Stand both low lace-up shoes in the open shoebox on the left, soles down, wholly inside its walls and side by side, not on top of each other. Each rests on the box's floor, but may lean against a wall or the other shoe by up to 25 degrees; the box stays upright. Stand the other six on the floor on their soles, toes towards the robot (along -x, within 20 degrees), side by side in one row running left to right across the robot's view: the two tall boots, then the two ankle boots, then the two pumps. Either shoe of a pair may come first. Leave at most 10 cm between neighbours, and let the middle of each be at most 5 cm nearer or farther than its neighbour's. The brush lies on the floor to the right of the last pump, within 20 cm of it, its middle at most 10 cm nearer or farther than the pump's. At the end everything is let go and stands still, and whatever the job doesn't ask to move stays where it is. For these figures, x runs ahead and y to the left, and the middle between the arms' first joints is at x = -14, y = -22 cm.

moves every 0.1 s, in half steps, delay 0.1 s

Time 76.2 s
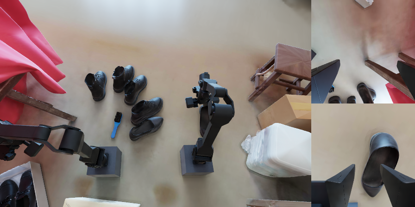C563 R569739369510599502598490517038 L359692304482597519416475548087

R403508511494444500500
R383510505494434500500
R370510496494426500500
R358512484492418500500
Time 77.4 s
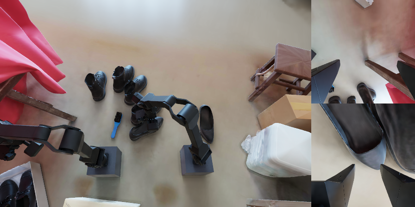C563 R495747347510599501483501599038 L359692304482597519416475548087

R444510428494450497500
R460506447497462497500
R478502468499478499500
R493502487499492499500
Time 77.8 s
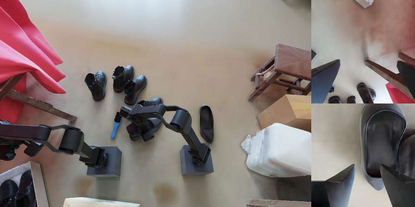C563 R485748334511599502453504588038 L359692304482597519416475548087

hold
hold
hold
hold
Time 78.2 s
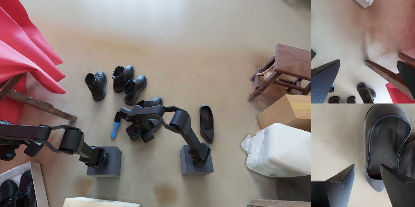C563 R484748333512599501451505587038 L359692304482597519416475548087

R501512501
R503524500
R503530500500498500500
R501528499
R500516500
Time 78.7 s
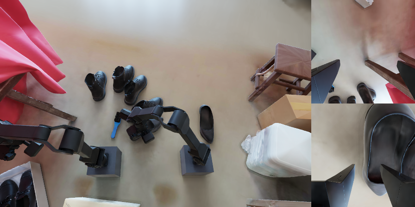C563 R485753333512599501451505587038 L359692304482597519416475548087

R503516500
R501518501
R503520500
R503518500
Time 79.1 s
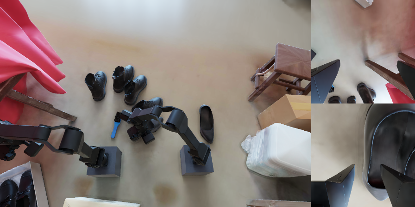C563 R485756333512599501451505587038 L359692304482597519416475548087

R503516500
R501516499
R500512500
R500510500
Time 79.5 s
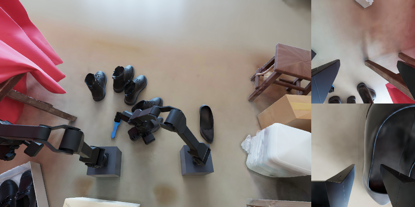C563 R486760333512599501451505587038 L359692304482597519416475548087

R503510500
R503510500
R503510500
R501510501
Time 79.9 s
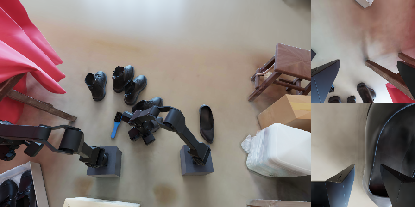C563 R486761333512599501451505587038 L359692304482597519416475548087

R500510500
R500510500
R503508500
R503508500
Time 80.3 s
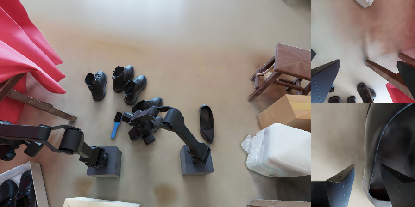C563 R486763333512599501451505587038 L359692304482597519416475548087

R501510499
R500510500
R503510500
R501506501
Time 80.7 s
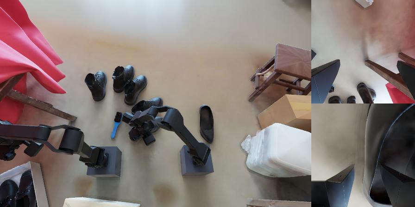C563 R486765333512599501451505587038 L359692304482597519416475548087

R500502500500500500461
R500500500500500500461
R500500500500500500476
R501500501500500500495
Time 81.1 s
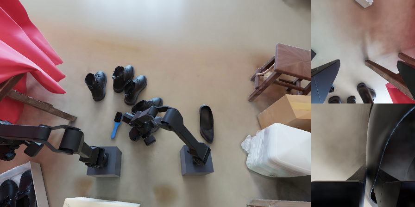C563 R486765333512599501451505587004 L359692304482597519416475548087

hold
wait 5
R506468494500502500496
R513436490501506501496
R531432480500516503496
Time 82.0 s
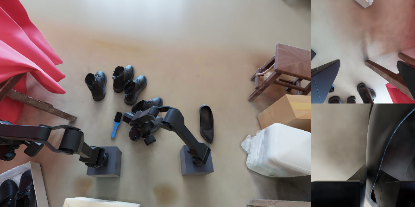C563 R487762333511599501451505587004 L359692304482597519416475548087

R549444470500526503496
R558452464500530503496
R559452463500530503496
R535472478499516501496
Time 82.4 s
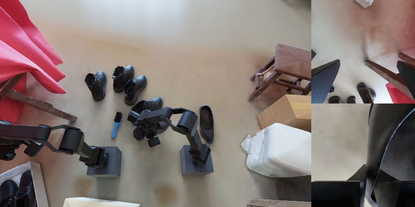C563 R496750327509600500466503594004 L359692304482597519416475548087

R510490493
hold
hold
hold
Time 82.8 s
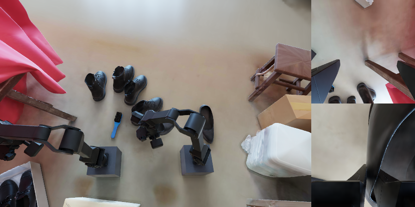C563 R499747325509600499471504595004 L359692304482597519416475548087

hold
R503500506500506500496
R513504518500522500496
R524510538501542499496
R540516553501560499496
R552518565500574500496
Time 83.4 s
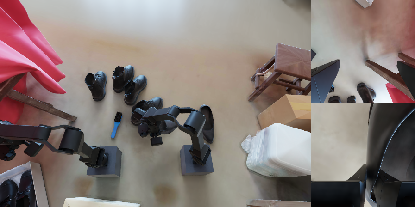C563 R503749330509600497490504599004 L359692304482597519416475548087

R564520571500586500496
R577524573499596499496
R587526568500602497496
R594524564500602497496
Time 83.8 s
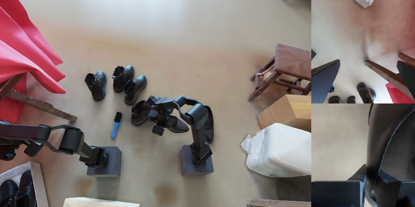C563 R517753344507599492550503587004 L359692304482597519416475548087

R595524551500598497496
R592522540499592499496
R585520530499582499496
R572518520499570499496
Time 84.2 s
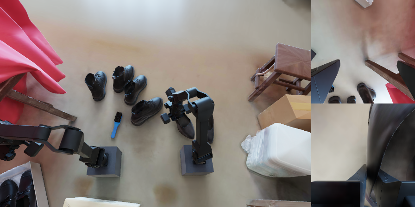C563 R536758354503599489593501536004 L359692304482597519416475548087

R554514514499552499496
R533508507499530499496
R513504501500512500496
hold
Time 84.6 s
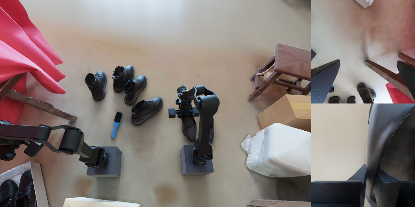C563 R546760356501599488600500506004 L359692304482597519416475548087

hold
hold
hold
R500512500503502500496
R497524500506504503496
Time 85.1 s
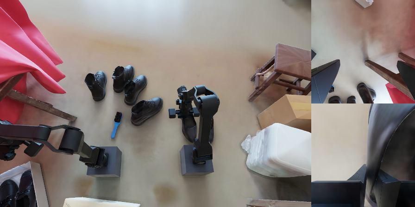C563 R546760356501599488600500506004 L359692304482597519416475548087

R497528500506504503497
R499520501
R500512500
R500506500500500500530
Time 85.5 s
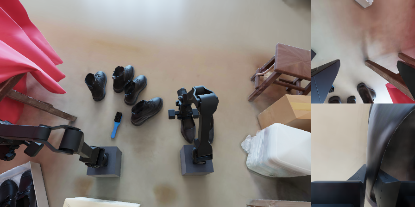C563 R545765357499600492600502504004 L359692304482597519416475548087

R500502500500500500530
R501500499500500500524
hold
hold
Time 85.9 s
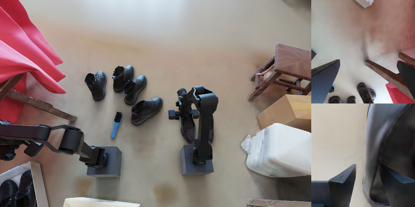C563 R545765356499600491600501503033 L359692304482597519416475548087

hold
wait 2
R500460500
R501418499
R517400497500494500540
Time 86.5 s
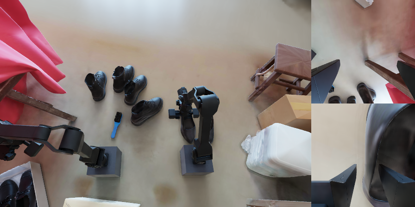C563 R545760357499600492600502503033 L359692304482597519416475548087

R531404497500486500540
R558424498500476503539
R575438495500468503517
R583446495500464503500
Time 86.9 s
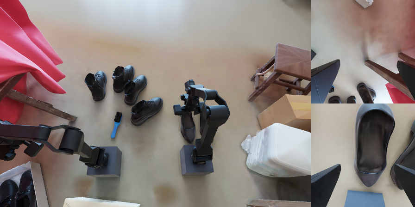C563 R556741356498600491598504518086 L359692304482597519416475548087

R581444498501462501500
R549466498500478500500
R516488498500492500500
hold
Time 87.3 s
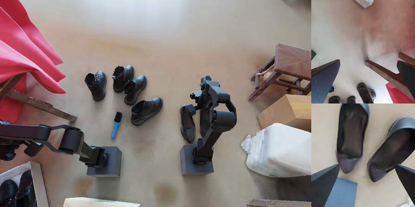C563 R566734355499600491594504534086 L359692304482597519416475548087

hold
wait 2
R496500504500496500500
R487496519500484500500
R472494537500468497500
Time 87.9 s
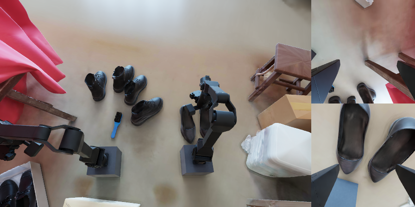C563 R565734356499600491593504536086 L359692304482597519416475548087

R455490551499450496500
R437490561499436496500
R417488567499424496500
R397490567497414494500
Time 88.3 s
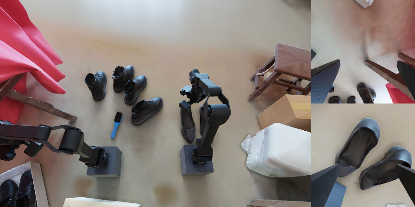C563 R552732369505599491569503572086 L359692304482597519416475548087

R379492563497408494500
R365496555496404493500
R352498540496402493500
R346502523496404490500
